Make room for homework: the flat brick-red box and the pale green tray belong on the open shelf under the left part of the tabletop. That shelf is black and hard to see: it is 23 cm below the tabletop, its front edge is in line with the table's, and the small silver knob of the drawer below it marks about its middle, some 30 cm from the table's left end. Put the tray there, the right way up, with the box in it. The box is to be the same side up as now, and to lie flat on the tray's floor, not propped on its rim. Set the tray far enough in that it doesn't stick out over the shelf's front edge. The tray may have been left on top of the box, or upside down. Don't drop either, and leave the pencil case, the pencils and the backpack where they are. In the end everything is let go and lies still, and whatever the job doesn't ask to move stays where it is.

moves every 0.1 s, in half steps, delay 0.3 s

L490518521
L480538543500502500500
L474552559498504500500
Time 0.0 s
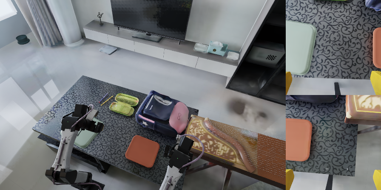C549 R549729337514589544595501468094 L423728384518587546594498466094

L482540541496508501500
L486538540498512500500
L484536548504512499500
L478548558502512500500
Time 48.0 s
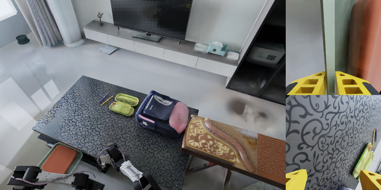C549 R447778363464568563466427559062 L319847339521580557533440573009

L558512590499494488491
L556508588499494488491
L541500561500494490491
L536496562500494492491
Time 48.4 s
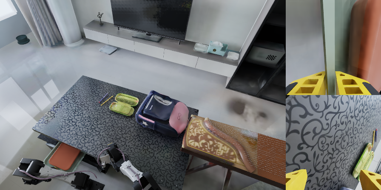C549 R447778363464568563466427559062 L326852353523580556532439573009

L535498568501494496491
L538500582501494496491
L538494564501498494491
L540494563500498492491
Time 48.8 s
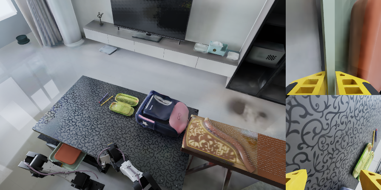C549 R447778363464568563466427559062 L331854363524579556530439574009

L539498567501496496491
L535500580
L537500560501496494491
L543504558498498492491
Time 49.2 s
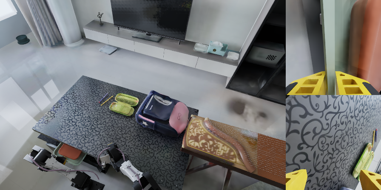C549 R447778363464568563466427559062 L335855374525579556529439574009

L542508563499496494491
L538510565
L544516564497496495491
L538520553497498495491
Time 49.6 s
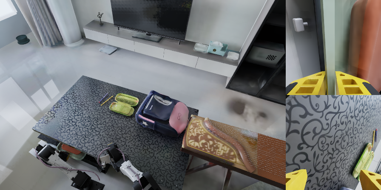C549 R447778363464568563466427559062 L339855385524579557529438573009

L526520544
L511514541
L497504533501496506491
L493504532502498508491
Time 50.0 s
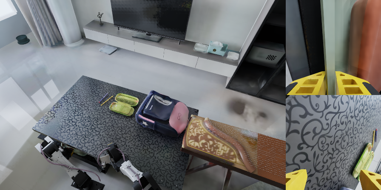C549 R447778363464568563466427559062 L346857393527578556527438574009

L494508528502498508491
L498514527502500508491
L501512522501500506491
L498512521501500506491
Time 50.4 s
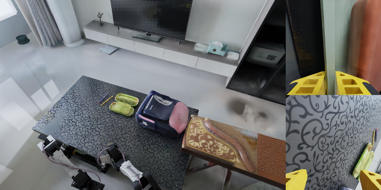C549 R447778363464568563466427559062 L347859397527578556525438574009

L497516515
L499520513
L502516510
L506514507
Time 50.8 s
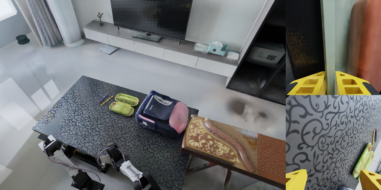C549 R447778363464568563466427559062 L347861398526578557526438574009

L507514505
L507514505
L507514505
L509512502
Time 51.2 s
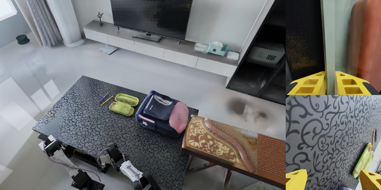C549 R447778363464568563466427559062 L346861399525578558527437573009

L508510498
L505510495
L505508493
L505508493
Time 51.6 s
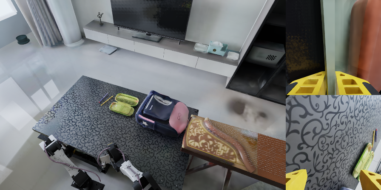C549 R447778363464568563466427559062 L346862401524578558528437572009

L505508493
L505508493
L505508493
L503504495496500499514
L502500498496500499505
L500498498496500501511
L490492500499502504505
L487490499499502506506
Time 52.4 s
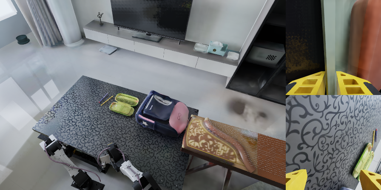C549 R447778363464568563466427559062 L347862401525578558526437573014

L485492497498502509500
L481476486498502509500
L476462474496502509500
L470444465498502511500
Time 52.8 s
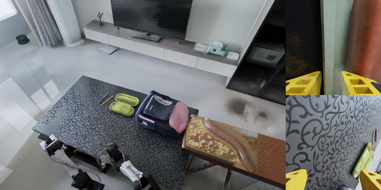C549 R447778363464568563466427559062 L348862401527577558524436573022

L460428464501504514500
L436416456507502521500
L421412447509504523500
L431424453509504523500
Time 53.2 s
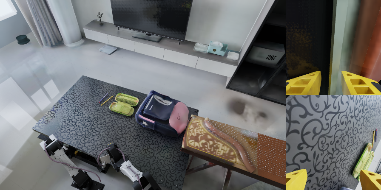C549 R447778363464568563466427559062 L352861397532578554521438576023

L436432448509506523500
L443434443508508519500
L442432441508508519500
L442440459509508523500
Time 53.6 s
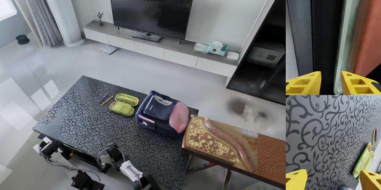C549 R447778363464568563466427559062 L346853389529578555520438576023

L448442466509510523500
L457446470507510521500
L455448469507508521500
L451448470507506521500
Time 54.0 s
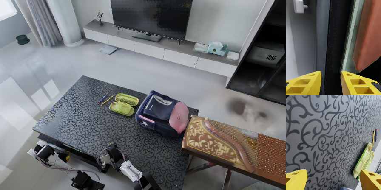C549 R447778363464568563466427559062 L342849380529578556519438576023

L455450473506506519500
L458454476506506519500
L459454480506506519500
L457454480506506519500
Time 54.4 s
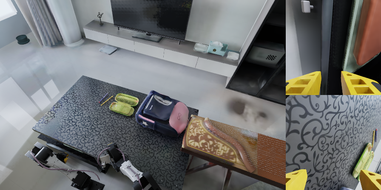C549 R447778363464568563466427559062 L341846376530578556520438576023

L455452481507506521500
L455454483507506521500
L457456489507506521500
L460458492506506519500
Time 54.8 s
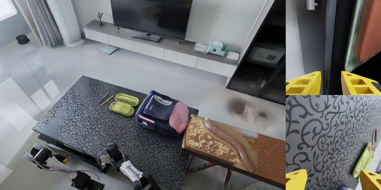C549 R447778363464568563466427559062 L340845373531577555520438576023

L460460494506504519500
L458460495506504519500
L458460497507504521500
L463466498504504518500
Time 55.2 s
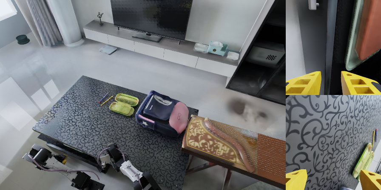C549 R447778363464568563466427559062 L340845372531577556521438575023

L477478499502502512500
L491494498499502506500
L497502497
L497502497
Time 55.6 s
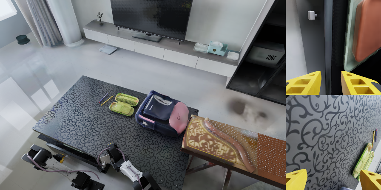C549 R447778363464568563466427559062 L335840372526577558526437573023

hold
hold
hold
hold
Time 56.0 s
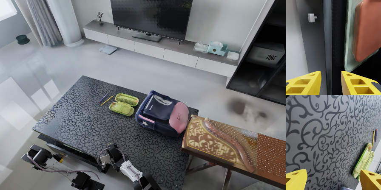C549 R447778363464568563466427559062 L335840372525578557528437573023

hold
hold
hold
hold
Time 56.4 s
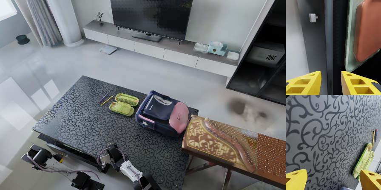C549 R447778363464568563466427559062 L335840372525578557528438573023

hold
hold
hold
hold
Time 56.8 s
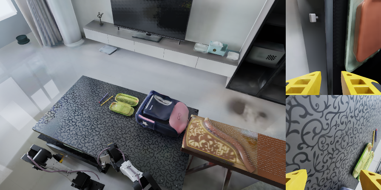C549 R447778363464568563466427559062 L335840371525578557528438573023

hold
hold
hold
hold
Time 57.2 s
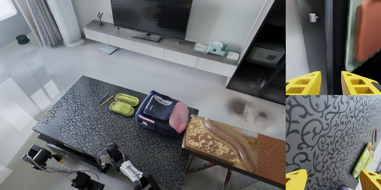C549 R447778363464568563466427559062 L335840371525578557528438573023

done
